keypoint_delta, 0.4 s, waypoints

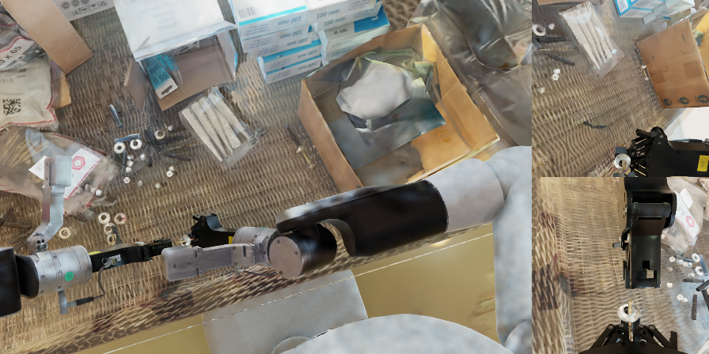R -132 830 84, -73 67 14, -8 -28 96, 4. L -172 786 70, 67 69 26, 73 -68 -6, 10. Camera 932, 0 97 23, 100 0 0

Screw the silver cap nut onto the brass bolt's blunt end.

R500500500500499505500501496 L509509501493507499508493497
